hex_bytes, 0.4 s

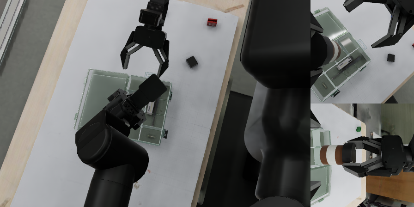R -37 924 298, -25 43 -87, -96 0 28, 84. L -63 921 210, 12 91 39, 65 22 -72, 59. Camera 1103, 0 97 23, 100 0 0

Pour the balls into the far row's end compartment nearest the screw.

8008008008008008003328517C082C81181B808A0B
